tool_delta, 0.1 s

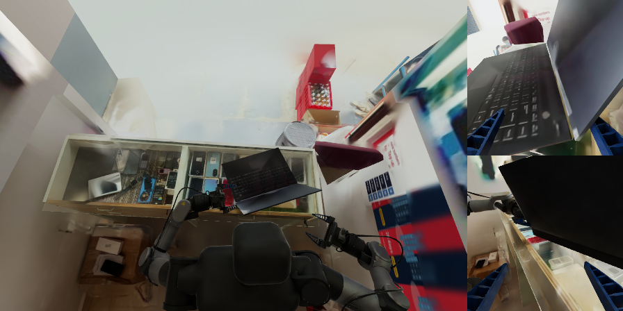R 391 1050 127, -88 7 47, 47 0 88, 93. L 30 1100 280, 95 18 26, 24 14 -96, 93. Camera 1156, 1 91 42, 100 -2 0

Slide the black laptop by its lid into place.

R500500500500500500499 L499480491503500500498
